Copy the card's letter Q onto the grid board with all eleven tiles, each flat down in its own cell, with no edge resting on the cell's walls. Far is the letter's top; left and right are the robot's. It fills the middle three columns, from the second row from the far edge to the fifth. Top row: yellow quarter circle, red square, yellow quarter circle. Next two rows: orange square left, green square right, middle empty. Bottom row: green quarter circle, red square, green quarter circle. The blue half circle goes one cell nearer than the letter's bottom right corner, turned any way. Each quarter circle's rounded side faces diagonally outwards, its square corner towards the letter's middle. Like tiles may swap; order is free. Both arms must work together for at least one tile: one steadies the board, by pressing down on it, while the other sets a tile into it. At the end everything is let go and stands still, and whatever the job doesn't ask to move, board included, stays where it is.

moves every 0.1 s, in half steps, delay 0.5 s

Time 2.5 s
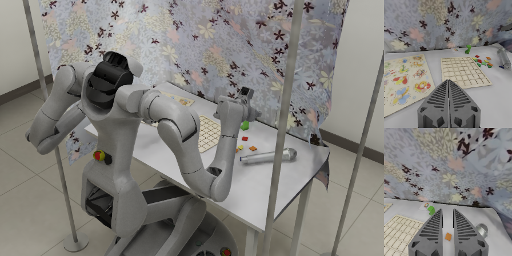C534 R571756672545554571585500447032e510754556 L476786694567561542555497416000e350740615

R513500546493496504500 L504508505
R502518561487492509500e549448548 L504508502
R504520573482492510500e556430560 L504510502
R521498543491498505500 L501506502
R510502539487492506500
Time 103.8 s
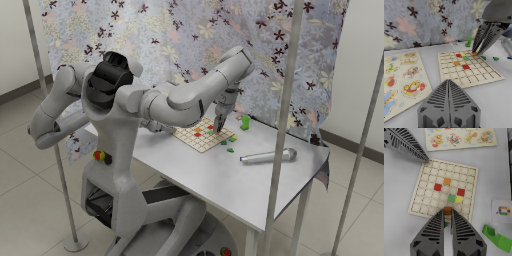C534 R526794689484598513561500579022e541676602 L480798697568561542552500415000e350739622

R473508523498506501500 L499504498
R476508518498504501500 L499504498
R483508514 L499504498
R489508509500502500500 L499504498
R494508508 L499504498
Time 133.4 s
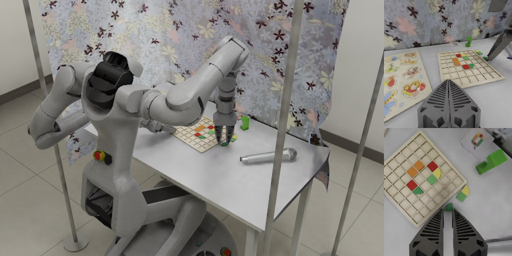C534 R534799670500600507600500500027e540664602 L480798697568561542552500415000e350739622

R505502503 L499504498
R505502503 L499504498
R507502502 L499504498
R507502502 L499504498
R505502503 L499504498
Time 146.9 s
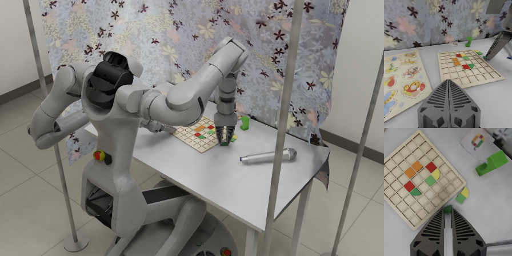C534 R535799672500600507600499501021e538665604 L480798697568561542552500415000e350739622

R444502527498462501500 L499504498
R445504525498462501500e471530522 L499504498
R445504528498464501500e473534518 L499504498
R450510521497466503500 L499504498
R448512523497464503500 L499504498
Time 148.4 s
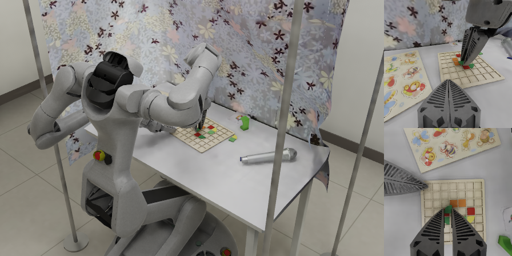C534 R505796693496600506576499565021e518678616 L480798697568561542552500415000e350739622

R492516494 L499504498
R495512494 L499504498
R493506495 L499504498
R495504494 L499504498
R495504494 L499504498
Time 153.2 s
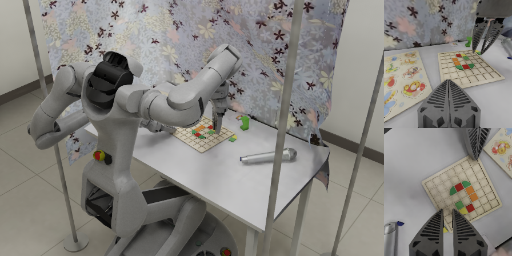C534 R528792684498600499470501595027e535675607 L480798697568561542552500415000e350739622

R521506488501462502500 L499504498
R522506486501464502500 L499504498
R520504486500468500500 L499504498
R512504490500478500500 L499504498
R508504491498484501500 L499504498
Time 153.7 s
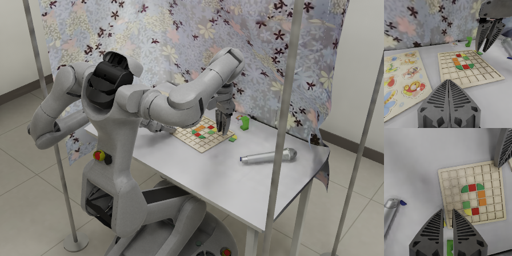C534 R535792682500600499440501580027e536678606 L480798697568561542552500415000e350739622

R511504491498486501500 L499504498
R509506492501486502500 L499504498
R502504493501490502500 L499504498
R505500493 L499504498
R509502495e499516498 L499504498
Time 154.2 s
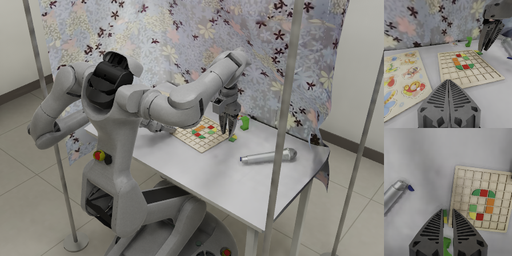C534 R541793680501600500423501564027e536682606 L480798697568561542552500415000e350739622

R510506494498496501500e499520498 L499504498
R507508489 L499504498
R490500501e502504499 L499504498
R489500499 L499504498
R493500498e509496495 L499504498
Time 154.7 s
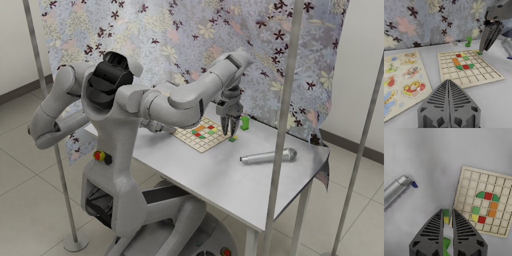C534 R542794679501600501419500558027e535684606 L480798697568561542552500415000e350739622

R496500498 L499504498
L499504498
L499504498
L499504498
L499504498
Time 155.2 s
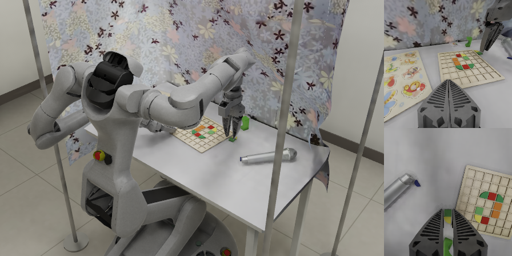C534 R544795678500600500418501557027e534687607 L480798697568561542552500415000e350739622

R498508501e503496497 L499504498
R500516500e502502499 L499504498
R494516502e502508499 L499504498
R492512499e506506495 L499504498
R496512498e508508494 L499504498
R502514496e506510495 L499504498
R506518495e505512493 L499504498
R506516498 L499504498
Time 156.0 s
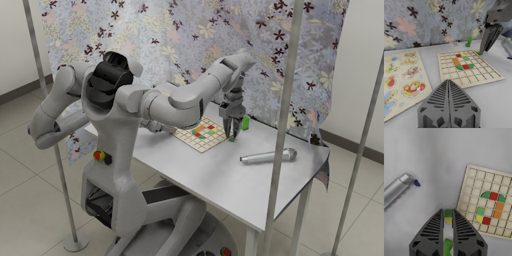C534 R544797678500600500418500557027e534687607 L480798697568561542552500415000e350739622

R504512499 L499504498
R503510497e505506496 L499504498
R502506496e506502495 L499504498
R496504501e507498496 L499504498
R496502501e509496495 L499504498
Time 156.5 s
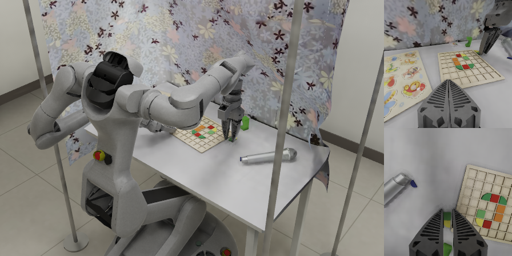C534 R543799678499600500418499557027e533690607 L480798697568561542552500415000e350739622

R494502500e509496495 L499504498
R496502498e510494494 L499504498
R502504496e512492492 L499504498
R502504496e513492494 L499504498
Re513490494 L499504498
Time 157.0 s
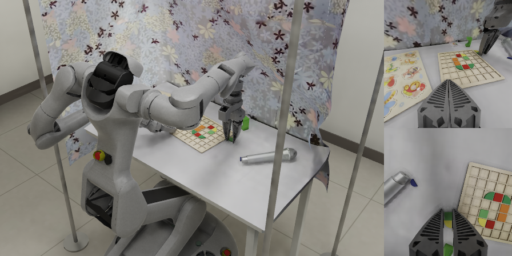C534 R544800678500600500418500557027e532692607 L480798697568561542552500415000e350739622

Re513488494 L499504498
Re513488494 L499504498
Re513488494 L499504498
Re513488494 L499504498
R501500502502500499493 L499504498
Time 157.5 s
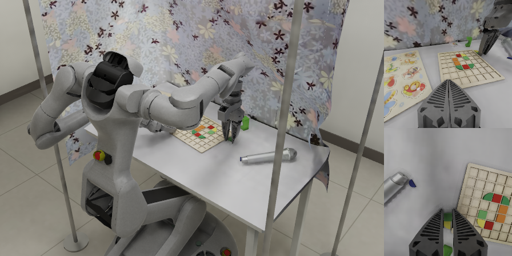C534 R543800678500600500418500557027e532693607 L480798697568561542552500415000e350739622

R501500502502500499493 L499504498
R503496503 L499504498
R504496502 L499504498
R503496500e500504500 L499504498
R501498502e497512500 L499504498
R505504496e496508501 L499504498
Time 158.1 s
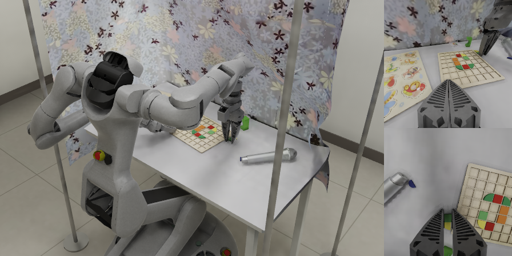C534 R543801678500600500418500557020e532692607 L480798697568561542552500415000e350739622

R499506496e491502505 L499504498
R493502498e491500508 L499504498
R493504498e488500508 L499504498
R494504500e488498508 L499504498
R494504500e487498509 L499504498
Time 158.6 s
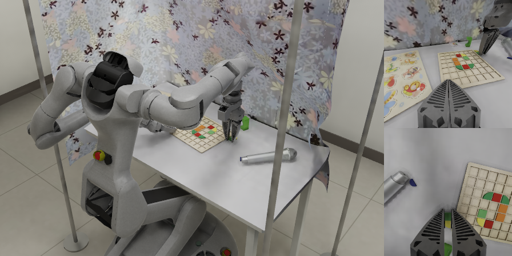C534 R544800678501600500418500557020e534691607 L480798697568561542552500415000e350739622

R493502501e487500509 L499504498
R494502500e488502508 L499504498
R494502500e487502509 L499504498
R494502500e487502509 L499504498
R494502500e487502509 L499504498
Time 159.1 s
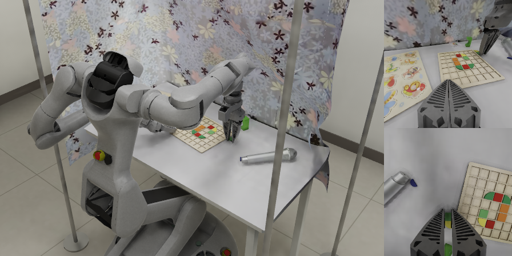C534 R544800678501600500418500557020e534691606 L480798697568561542552500415000e350739622

R494502500e487502509 L499504498
R494502500e487502509 L499504498
R494500500498500501507e494510502 L499504498
R494500500498500501507e494510502 L499504498
R492494499498500501505 L499504498
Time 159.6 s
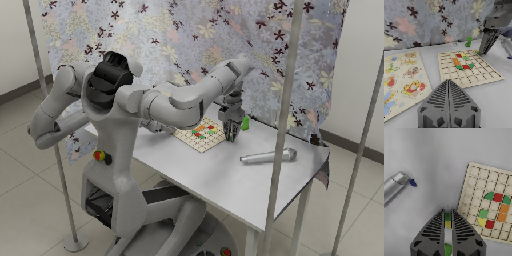C534 R544800678501600500418500557020e534691606 L480798697568561542552500415000e350739622

R492486499 L499504498
R493472501e518468493 L499504498
R500460503e522458492 L499504498
R501470507e519470492 L499504498
R507484505 L499504498
R507494502 L499504498
R504494505 L499504498
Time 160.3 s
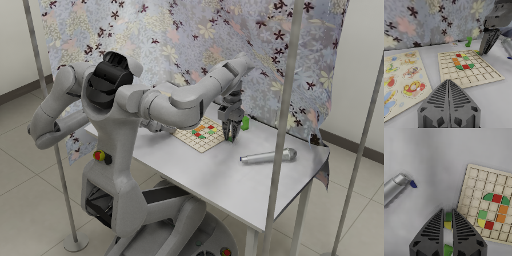C534 R543799677500600499418501557025e534691607 L480798697568561542552500415000e350739622

R502494506 L499504498
R501496504e507496496 L499504498
Re507496496 L499504498
R494498502e509496495 L499504498
R496498501e509496495 L499504498
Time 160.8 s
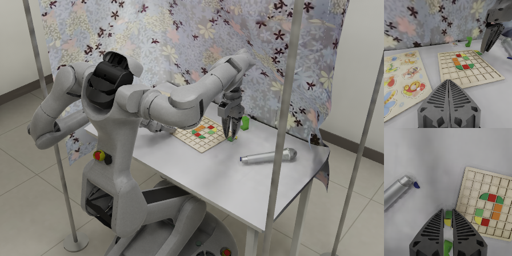C534 R543795677500600499418500557025e535687606 L480798697568561542552500415000e350739622

Re509496495 L499504498
R508500501 L499504498
R506498500 L499504498
Re507494496 L499504498
L499504498
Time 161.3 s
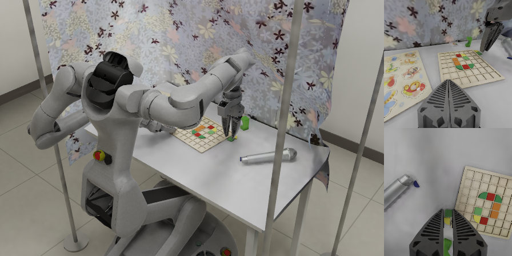C534 R542795678499600499418500557025e535687607 L480798697568561542552500415000e350739622

R503498503 L499504498
L499504498
L499504498
L499504498
L499504498
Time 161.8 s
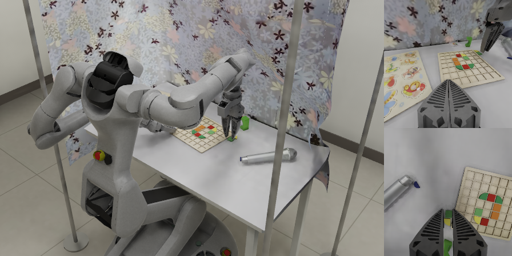C534 R543795678500600499418500557025e535687606 L480798697568561542552500415000e350739622

R500510500 L499504498
R500518500 L499504498
R497520500e499510498 L499504498
R493514498e503502497 L499504498
R484510503e503502497 L499504498
R486512502e506508495 L499504498
R489516499e505512493 L499504498
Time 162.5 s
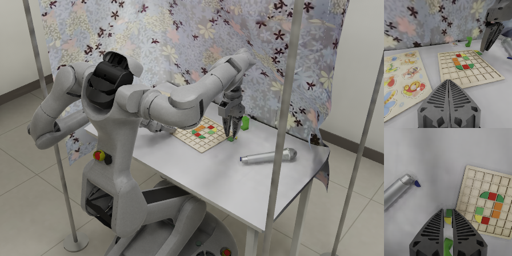C534 R544796678501600500418501558025e535687607 L480798697568561542552500415000e350739622

R487516498e505512493 L499504498
R486512499e508508494 L499504498
R489508499e509504492 L499504498
R490506498e512500492 L499504498
R489504499e512498492 L499504498
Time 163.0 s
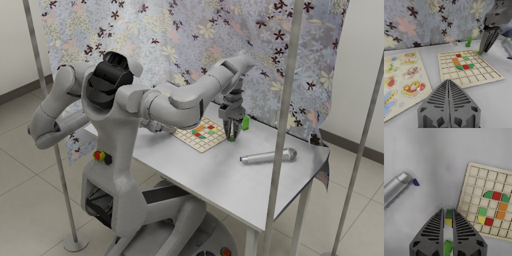C534 R545799678502600500418502558025e533690607 L480798697568561542552500415000e350739622

R489504499e512496492 L499504498
R487504498e513494491 L499504498
R493504495e516492491 L499504498
R496504495e516490491 L499504498
R496504495e516490491 L499504498
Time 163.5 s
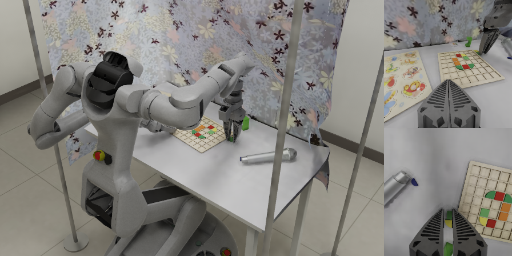C534 R545800678502600500418501558025e532692607 L480798697568561542552500415000e350739622

R496502495e516488491 L499504498
R496502495e516486491 L499504498
R496504495e516486491 L499504498
R497504497e516486491 L499504498
R496502495 L499504498
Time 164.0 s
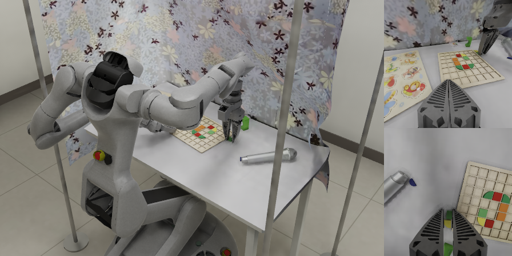C534 R544800679501600500418500557025e532693607 L480798697568561542552500415000e350739622

R496502495 L499504498
R497494497 L499504498
R497488497 L499504498
R497474500 L499504498
R500460506 L499504498
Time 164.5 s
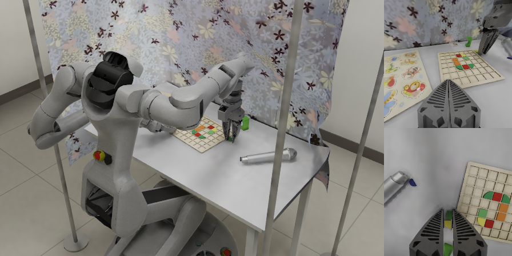C534 R544800678500600500418500557025e532693607 L480798697568561542552500415000e350739622

R505468509 L499504498
R503482510 L499504498
R502492509 L499504498
R501494507 L499504498
R501494507 L499504498
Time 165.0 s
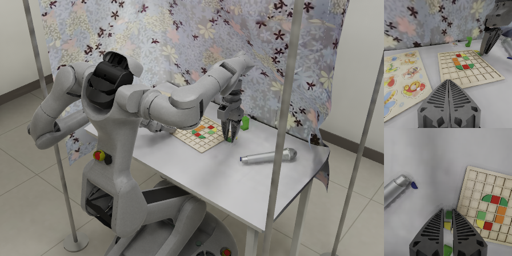C534 R543797677500600498418501557025e533689607 L480798697568561542552500415000e350739622

R501496507e502508499 L499504498
R500498506e502510499 L499504498
R507504496 L499504498
L499504498
R494500502 L499504498
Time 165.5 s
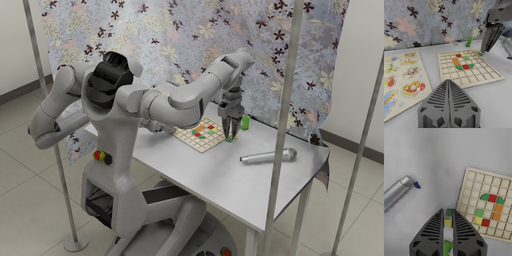C534 R543795677500600499418501557025e535685607 L480798697568561542552500415000e350739622

R494500500 L499504498
L499504498
R504498502 L499504498
R504496505 L499504498
L499504498
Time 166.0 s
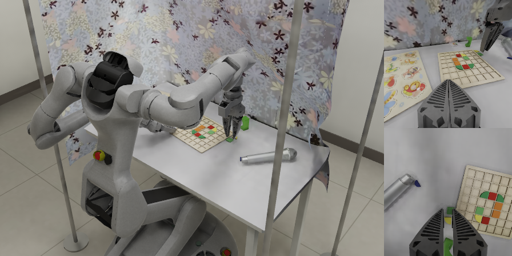C534 R543795678500600500418500557025e535686607 L480798697568561542552500415000e350739622

L499504498
L499504498
L499504498
L499504498
R501490502500502500507 L499504498
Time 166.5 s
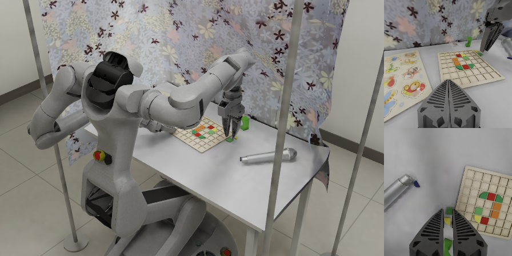C534 R543795678500600500418500557025e535685607 L480798697568561542552500415000e350739622

R503482500500504500507 L499504498
R500482503501516502505 L499504498
R500486506501524502500 L499504498
R503490503500534500500e517480489 L499504498
R503492503498538501500 L499504498
R503496500500542503500 L499504498
R503498503500542503500e512474490 L499504498
R503496500498542501500 L499504498
